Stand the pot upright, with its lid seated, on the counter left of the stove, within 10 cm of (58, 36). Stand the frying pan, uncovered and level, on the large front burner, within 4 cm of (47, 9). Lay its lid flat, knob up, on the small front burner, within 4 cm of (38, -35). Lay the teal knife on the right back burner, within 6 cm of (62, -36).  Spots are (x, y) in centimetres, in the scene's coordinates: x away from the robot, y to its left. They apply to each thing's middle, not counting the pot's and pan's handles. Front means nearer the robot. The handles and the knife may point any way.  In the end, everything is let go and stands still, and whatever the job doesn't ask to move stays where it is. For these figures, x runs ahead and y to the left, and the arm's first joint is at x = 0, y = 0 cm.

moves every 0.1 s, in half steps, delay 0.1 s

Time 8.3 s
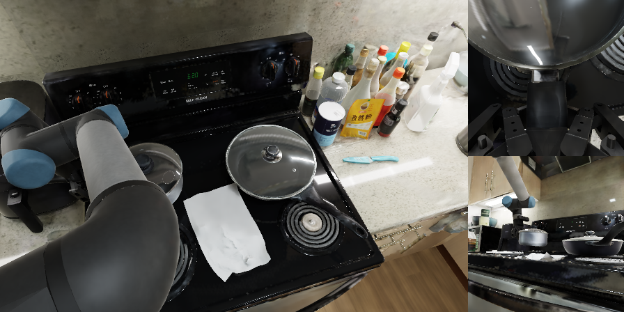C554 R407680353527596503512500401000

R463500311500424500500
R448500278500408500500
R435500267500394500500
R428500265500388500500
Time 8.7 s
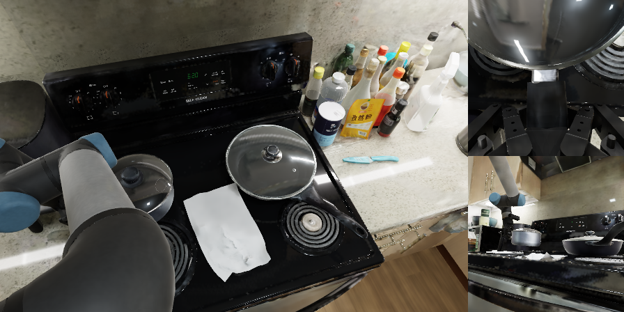C554 R402680330525596512543500410000

R426500275500384500500
R430500285501382499500
R438500299501382499500
R445500312501382499500
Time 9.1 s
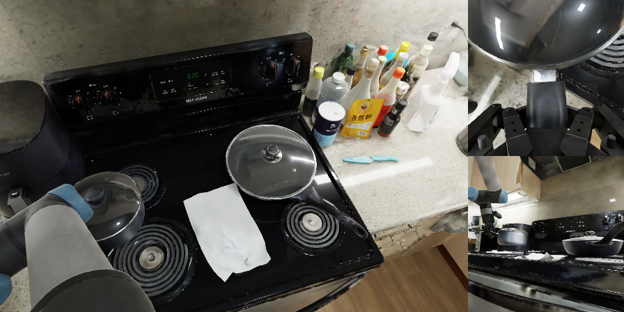C554 R394680307518596521576500435000

R453500329500382500500
R455500343500382500500
R462502368500390500500
R466504386500398500500
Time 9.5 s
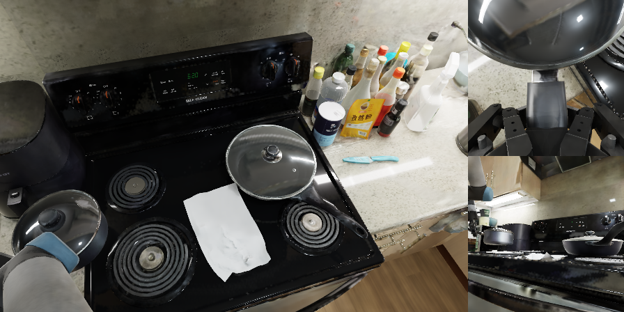C554 R387680284504596527599500485000

R472520413500414500500
R476534434501428501500
R481562454501448501500
R487586469501462501500
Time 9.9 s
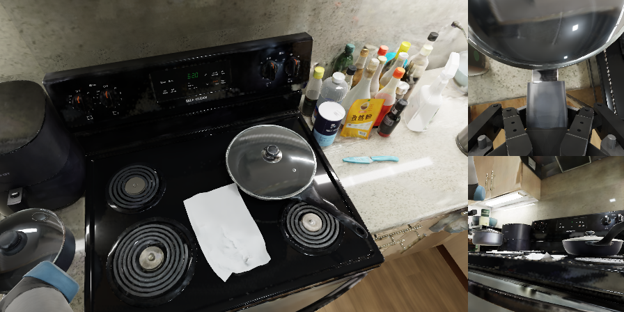C554 R384682274495596527598500519000

R492606480500478500500
R496618490500486500500
R499608493500494500500
R499594496
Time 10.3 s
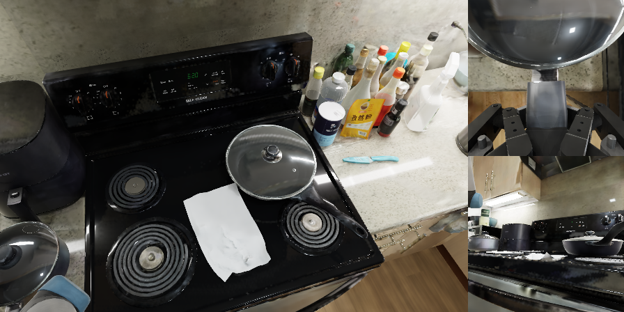C554 R383693272492596527596500528000

R500576497
R500560497
R500542497
R500528497
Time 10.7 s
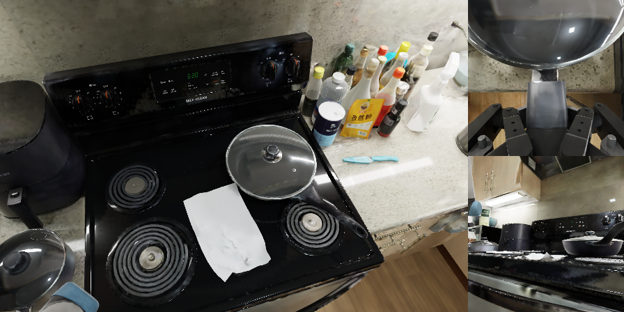C554 R383702272492596527596500529000

R500518497499498499540
R500512497499498499540
R500508497499500499540
R500504500500500500540
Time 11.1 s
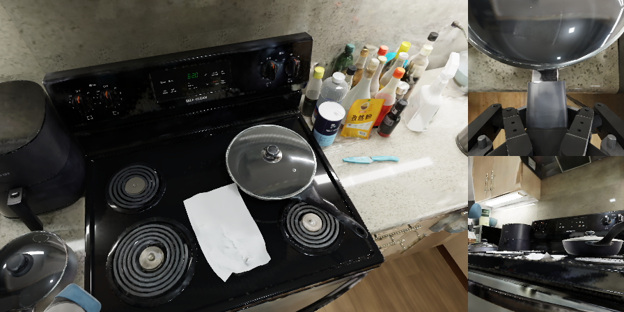C554 R383704272492596527596500529007

R500500500500500500540
R500500500500500500540
R500498500500500500527
R500500500500500500527
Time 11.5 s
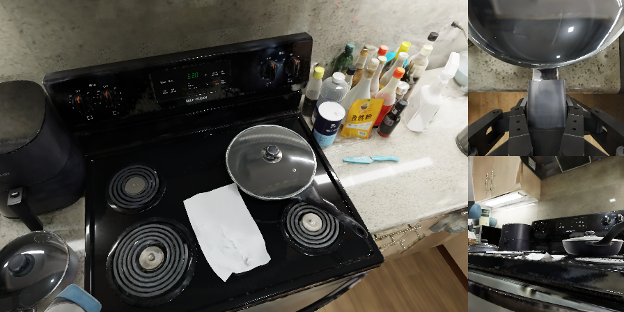C554 R383705271492596527596500529052

R500500500500500500515
hold
hold
hold
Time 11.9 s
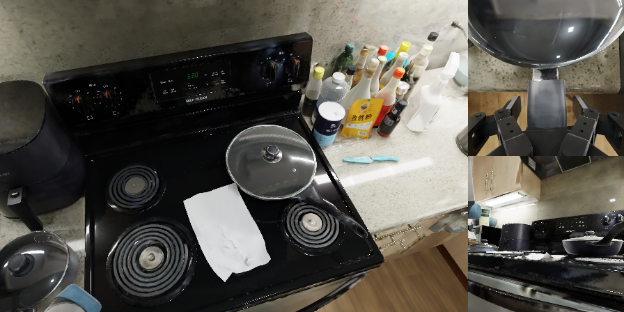C554 R383705271492596527596500529067

R500482500
R500466500
R500424500
R500386500
R513364505
R524354510
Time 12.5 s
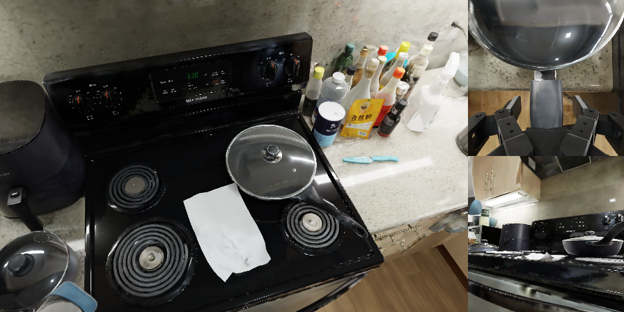C554 R383698271492596526596500529067

R556370521501496501500
R583390532
R626414545501492501500
R661434556501490501500
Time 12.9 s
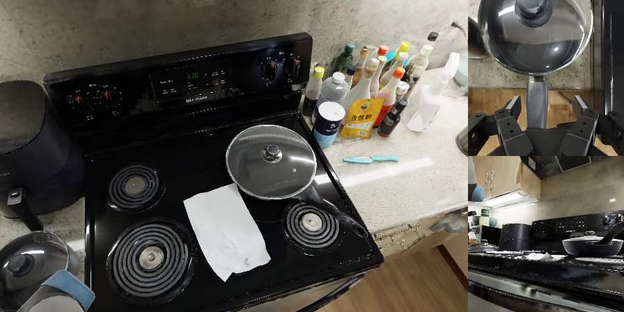C554 R388682274492596527595500530067

R688448567503488500500
R705456570504486502500
R713460573504486502500
R716462573504486502500
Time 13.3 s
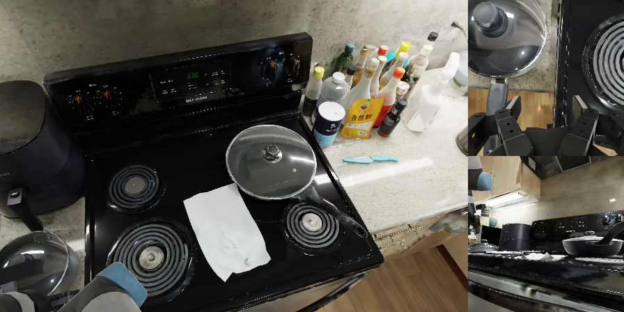C554 R409675281490596527594500535067

R719466573504486502500
R719468573504486502500
R719470573504486502500
R719474573504486502500
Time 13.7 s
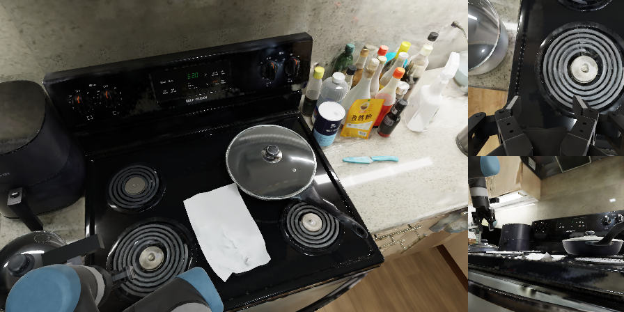C554 R435670291488595528592500540067

R720478572504486502500
R720480572506486503500
R720484572504486504500
R722486573504486504500
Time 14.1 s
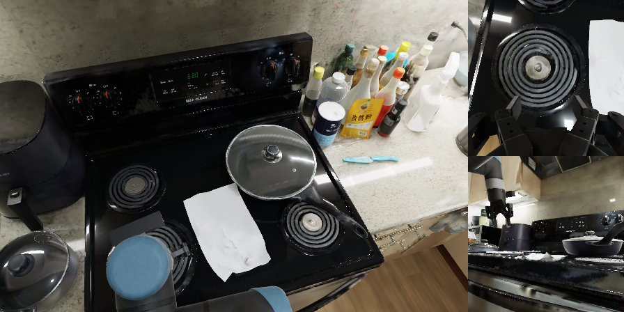C554 R461667301486595529589500546067

R722488573504486504500
R722490573504486502500
R722494573504486502500
R722494576504486502500
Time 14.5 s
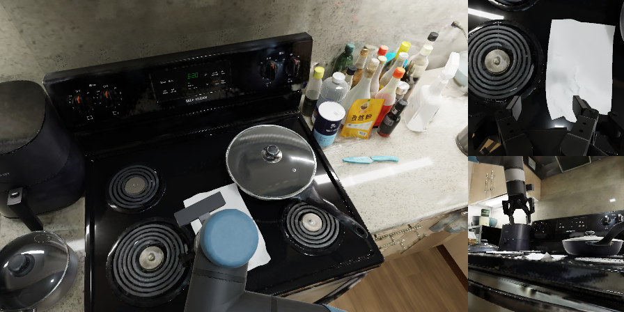C554 R491666311482594529586500551067

R722496576506486503505
R723498577506486503505
R725498576506486503506
R725500576506486503506
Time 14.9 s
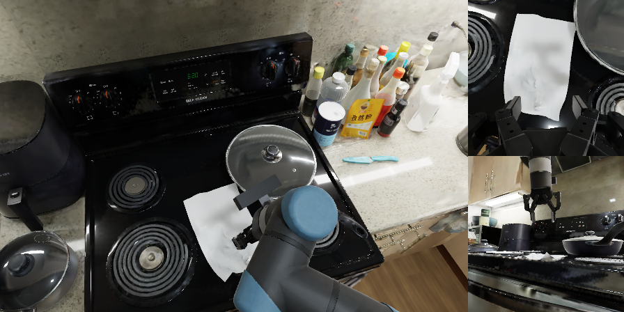C554 R514666319480593529583500556069

R725500576506486503500
R722500576503486503500
R704502568503488503500
R684502562503490503500
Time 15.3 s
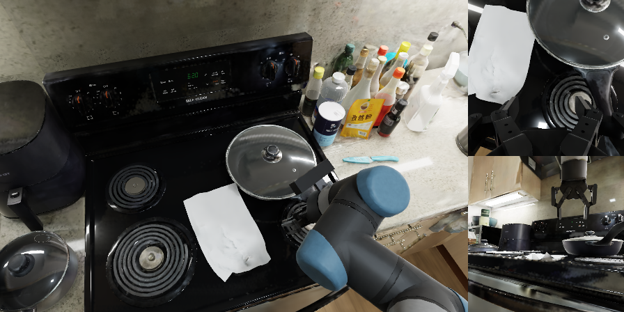C554 R540666329477593530579500561073

R646502549503492503500
R614500538503494500500
R574500526
R545500515
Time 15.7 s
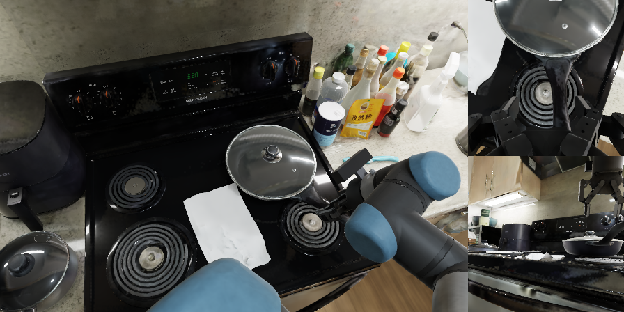C554 R560666335475592530577500564073

R524500508
R513500505
R507500502
R504500502
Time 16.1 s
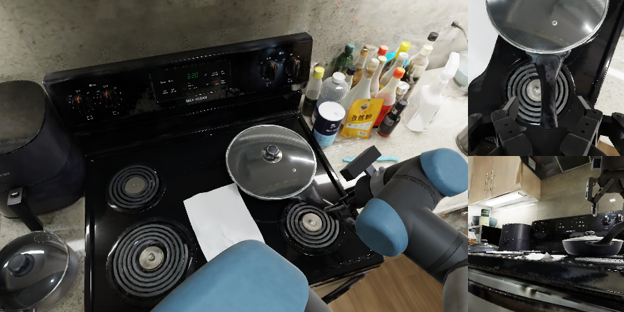C554 R563666336475592530577500564073

hold
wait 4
R494512506
R490526512
R477562528
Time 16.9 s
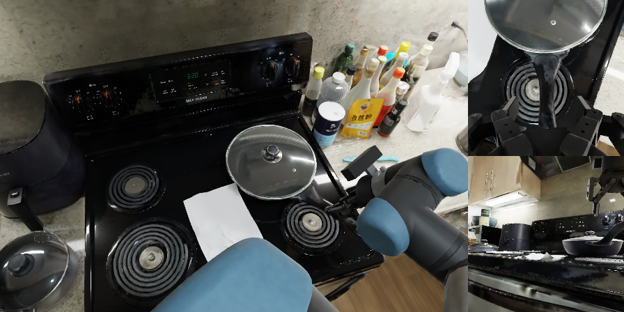C554 R563666337475592530577499564073

R464594543
R456620550
R452634551
R457626544
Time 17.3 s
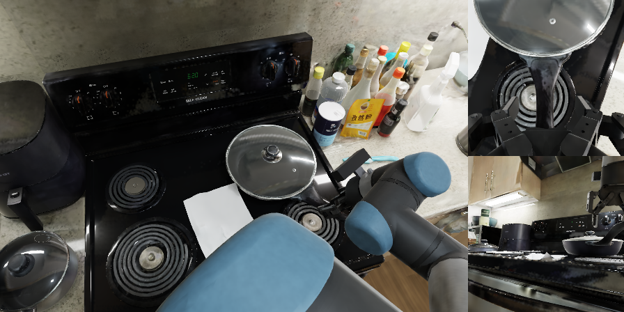C554 R560677342475592531577499564073

R462614536
R470590526
R476572518
R483548511499498501460
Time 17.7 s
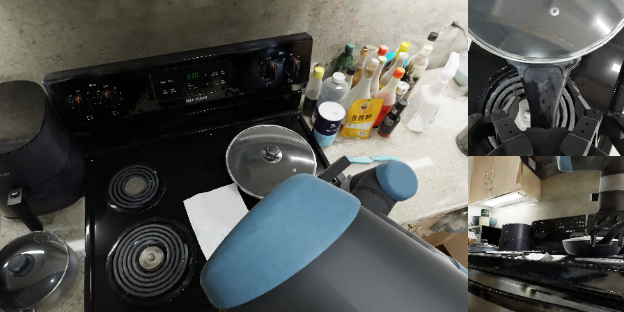C554 R556689346475592531577499564073

R487530504499498501460
R490518501499498501460
R493510498
R494506500500500500460
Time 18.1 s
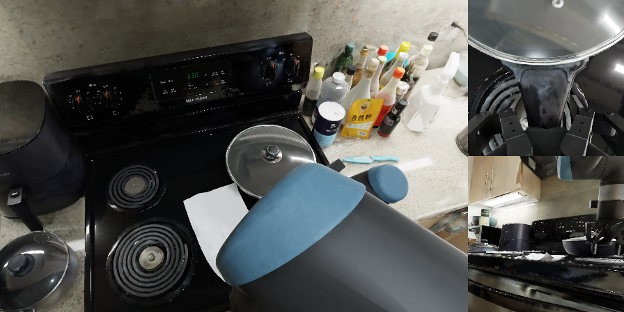C554 R555693347475592530576500565053

R497504500500500500460
R497502500500500500467
R496502498500500500467
R496492498500500500478
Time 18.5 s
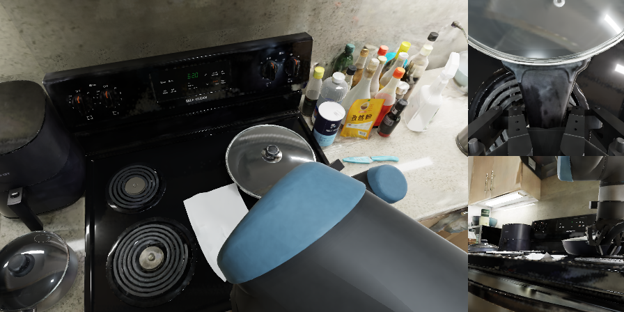C554 R555693348475592530576500565015

R497482500500500500491
R500462500
R501442501
R503438503
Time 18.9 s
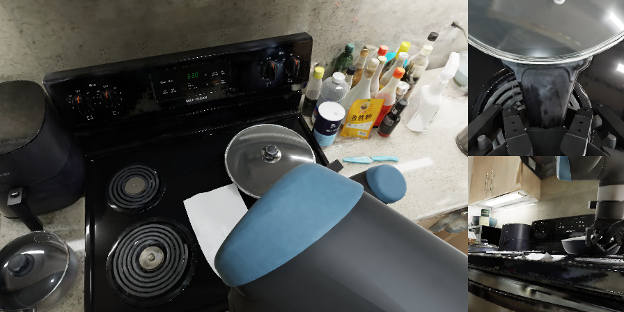C554 R554693347474592529576501565001

R504440504
R506452506
R507464507
R507474507
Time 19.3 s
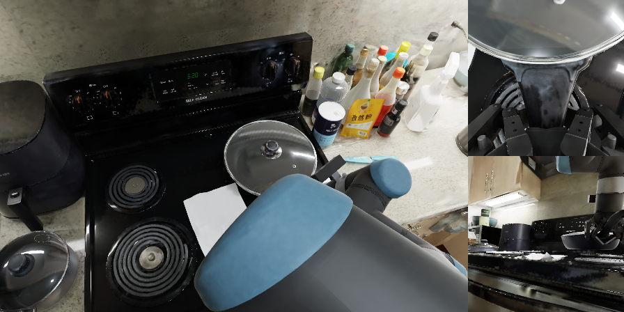C554 R554687346474592529576501565001

R507480507
R507482507
R507484507
R507486507
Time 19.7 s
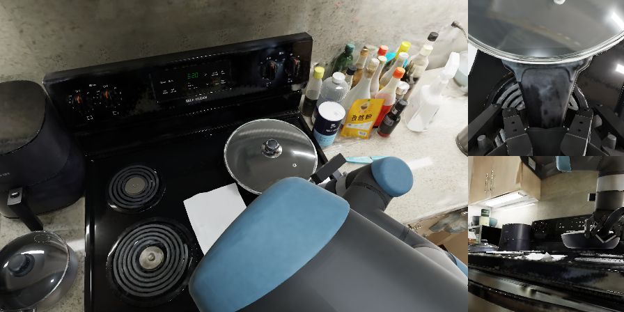C554 R554686347474592529576501565001

R506488506
R504492504
R501496501
hold
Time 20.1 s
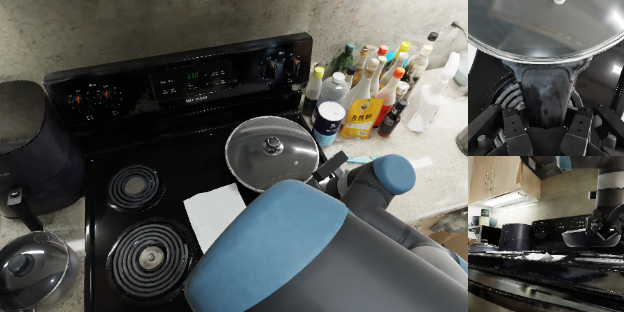C554 R555684347475592530576499565001

hold
R499504499
R499504499
R490504493
R481504485499496501499
R458504468499492501499
R437504452499488501499
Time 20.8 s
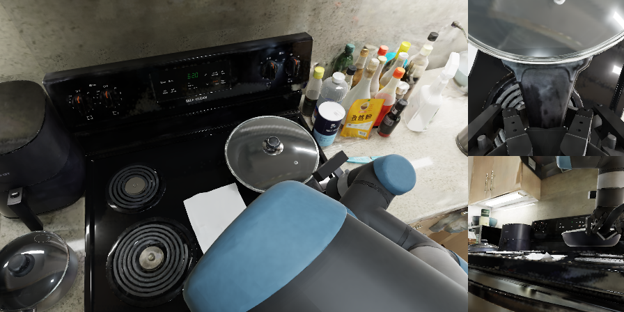C554 R554684347475592530576500565001

R411502430500484500499
R390502414500480500499
R376502402500476500499
R368502397500474500499
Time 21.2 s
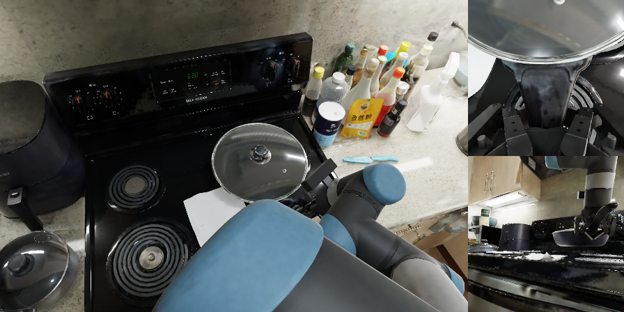C554 R545684340473592528572500569001

R362504394500474500499
R360504394500474500499
R357504393500474500499
R357504393500474500499
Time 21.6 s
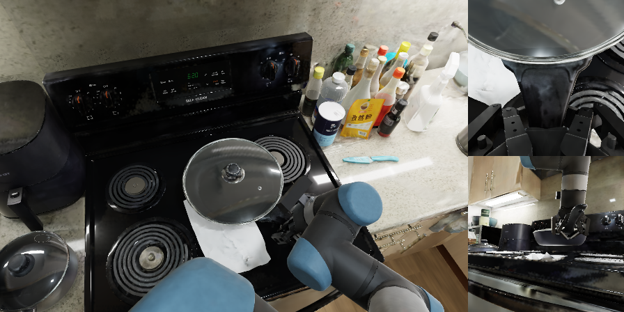C554 R527684326470592525563499577001

R355504392499474501499
R354504393499474501499
R354504393499474501499
R354504393499474501499
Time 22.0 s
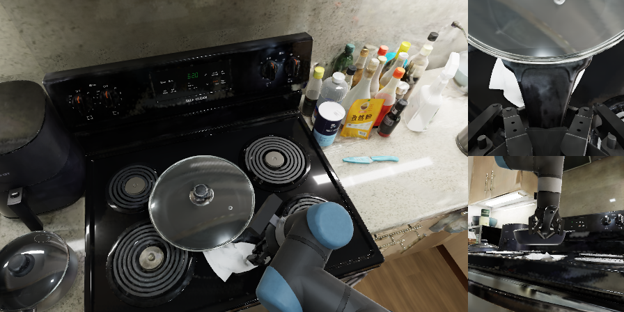C554 R510684314467592522555499584001

R357506396499474501499
R361506401500474500499
R378508412499478499499
R393508423499480499499
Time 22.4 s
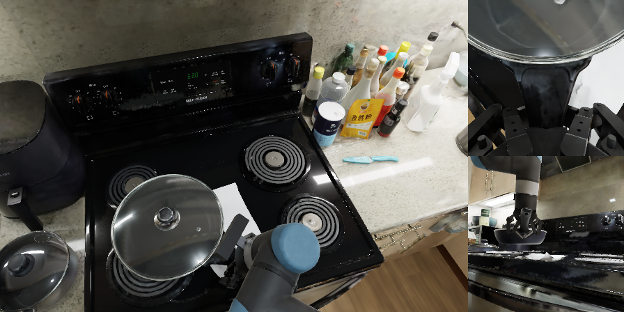C554 R496684304465592519546499589001

R418524440497486500499
R439538453497490500499
R461550468499494501499
R476556478
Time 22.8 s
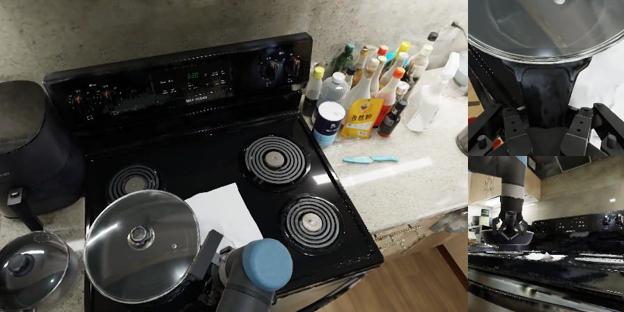C554 R484687296464592516540499592001

R486554486
R493550490
R496536493
R496524493
